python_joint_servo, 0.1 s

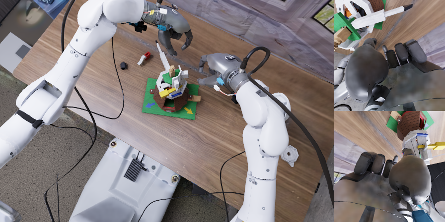R joints -10 -44 -32 -95 -13 6 57, 617 -100 288, -13 29 -95, -94 -33 3, 23, tips -35 -150 236, -33 -180 237, -13 -152 139, 9 -147 136, 26 -157 126. L joints 3 6 19 -69 49 -11 -70, 664 6 285, -21 -24 -95, 95 -28 -14, 25, tips -35 142 237, -35 175 237, -12 143 142, 9 141 144, 23 151 131. Camera 318 -134 956, 20 11 -97, 48 -88 0
right.servo_j([-0.172, -0.769, -0.563, -1.652, -0.232, 0.104, 0.991])
right.gripper.move(0.023)
right.move_thumb(-0.035, -0.150, 0.236)
right.move_index(-0.033, -0.180, 0.237)
right.move_middle(-0.013, -0.152, 0.139)
right.move_ring(0.009, -0.147, 0.136)
right.move_little(0.026, -0.157, 0.126)
left.servo_j([0.050, 0.107, 0.327, -1.206, 0.853, -0.189, -1.230])
left.gripper.move(0.025)
left.move_thumb(-0.035, 0.142, 0.237)
left.move_index(-0.035, 0.175, 0.237)
left.move_middle(-0.012, 0.143, 0.142)
left.move_ring(0.009, 0.141, 0.144)
left.move_little(0.023, 0.151, 0.131)

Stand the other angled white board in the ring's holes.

right.servo_j([-0.204, -0.811, -0.561, -1.637, -0.262, 0.132, 0.964])
right.gripper.move(0.026)
right.move_index(-0.033, -0.179, 0.237)
left.servo_j([0.034, 0.174, 0.356, -1.193, 0.742, -0.282, -1.216])
left.gripper.move(0.024)
left.move_thumb(-0.035, 0.141, 0.237)
left.move_index(-0.034, 0.174, 0.236)
left.move_middle(-0.012, 0.144, 0.142)
